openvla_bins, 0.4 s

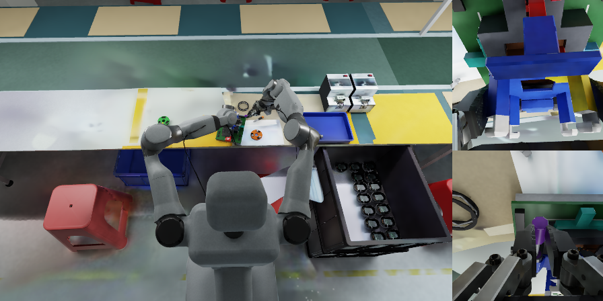R 128 -205 1458, -50 34 80, -18 86 -48, 13. L 32 -170 1437, 11 -9 99, -98 -17 10, 76. Camera 1257, 0 -47 -88

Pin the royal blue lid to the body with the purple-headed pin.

118 126 129 128 128 128 0 128 128 128 128 128 128 152
